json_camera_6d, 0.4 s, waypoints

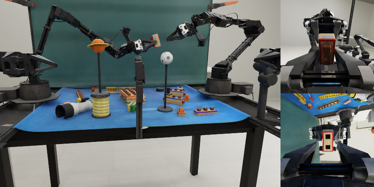R 148 -279 997, -86 47 20, -15 15 -98, 42. L 76 -266 1008, 95 -26 -19, -16 14 -98, 31. Camera 274, 0 -98 -22
{"right": {"position": [0.148, -0.279, 0.997], "rotation": [0.489, 0.871, 0.057, -0.146, 0.146, -0.979], "gripper": 0.042}, "left": {"position": [0.076, -0.266, 1.008], "rotation": [-0.277, -0.957, -0.086, -0.163, 0.135, -0.977], "gripper": 0.031}}

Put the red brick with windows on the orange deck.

{"right": {"position": [0.150, -0.280, 0.997], "rotation": [0.490, 0.870, 0.057, -0.148, 0.148, -0.978], "gripper": 0.043}, "left": {"position": [0.076, -0.265, 1.008], "rotation": [-0.276, -0.957, -0.086, -0.162, 0.135, -0.978], "gripper": 0.020}}
